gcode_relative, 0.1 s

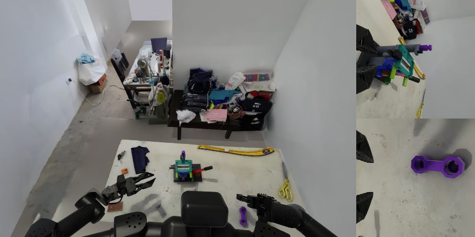R 265 -295 100, 44 14 -89, -1 99 15, 50. L 310 231 173, 53 -81 -27, -84 -55 0, 20. Camera -62 75 1182, 63 3 -77, 7 -100 1

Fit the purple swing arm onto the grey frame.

T1 G91 G1 X-16.2 Y-4.8 Z-10.1 A-2.4 B2.9 C-2.0 S49.7
T2 G91 G1 X0.0 Y0.0 Z0.0 A0.0 B0.0 C0.0 S21.3
